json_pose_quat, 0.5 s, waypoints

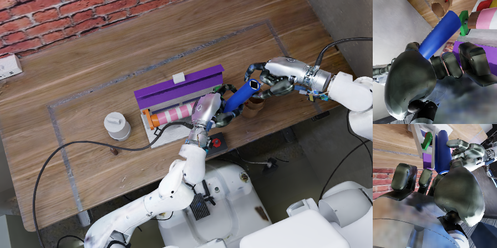R 394 -171 432, 5 84 -54, -100 4 -4, 36, tips 41 -138 241, 41 -188 242, 32 -140 150, 53 -143 142, 67 -149 120. L 399 -138 360, 1 -92 -39, 100 -1 3, 37, tips -8 143 239, -8 192 238, 4 149 142, 22 153 132, 41 163 118. Camera 101 162 1357, 28 -12 -95, -39 -92 0
{"right": {"position": [0.394, -0.171, 0.432], "rotation": [0.359, -0.616, 0.624, 0.320], "gripper": 0.036, "thumb": [0.041, -0.138, 0.241], "index": [0.041, -0.188, 0.242], "middle": [0.032, -0.140, 0.150], "ring": [0.053, -0.143, 0.142], "little": [0.067, -0.149, 0.120]}, "left": {"position": [0.399, -0.138, 0.360], "rotation": [0.400, 0.597, 0.581, -0.383], "gripper": 0.037, "thumb": [-0.008, 0.143, 0.239], "index": [-0.008, 0.192, 0.238], "middle": [0.004, 0.149, 0.142], "ring": [0.022, 0.153, 0.132], "little": [0.041, 0.163, 0.118]}}

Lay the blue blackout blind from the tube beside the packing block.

{"right": {"position": [0.394, -0.172, 0.432], "gripper": 0.058}, "left": {"position": [0.398, -0.138, 0.360], "gripper": 0.000}}
